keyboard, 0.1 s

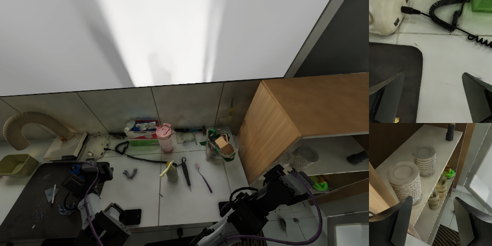R 377 555 156, 88 8 46, 46 0 -89, 62. L -495 794 289, -9 40 91, 99 -1 10, 86. Camera 884, -2 79 62, 100 3 0

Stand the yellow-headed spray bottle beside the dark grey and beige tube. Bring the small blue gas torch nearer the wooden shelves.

R> a8 f2 w6 q7 L> a18 r3 s7 k1 q6
